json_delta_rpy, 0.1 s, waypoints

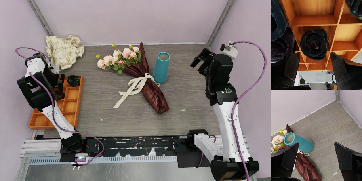R 309 -325 342, 93 -22 -28, -31 -90 -32, 86. L 311 483 74, -1 -1 -100, 1 -100 1, 69. Camera -184 -7 953, 49 0 -87, -1 -100 -1

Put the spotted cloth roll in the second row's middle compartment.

{"right": {"position": {"x": 0.0, "y": 0.0, "z": 0.3}}, "left": {"position": {"x": -2.2, "y": -0.8, "z": -20.5}, "rotation": {"roll": 0.1, "pitch": -0.1, "yaw": 0.5}}}
